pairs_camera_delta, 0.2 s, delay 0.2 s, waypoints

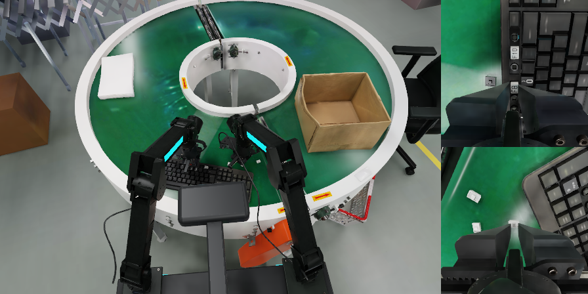R 90 63 1093, 3 56 83, -64 64 -42, 10. L -103 68 1083, 7 54 84, -19 83 -52, 9. Camera 961, -3 -57 -82

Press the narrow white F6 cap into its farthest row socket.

R: position x=+0 y=+3 z=+5 rotation rx=-0.2 ry=+0.1 rz=-0.1 grip=-1 | L: position x=+0 y=+2 z=+3 rotation rx=+0.1 ry=+0.3 rz=+0.0 grip=-9
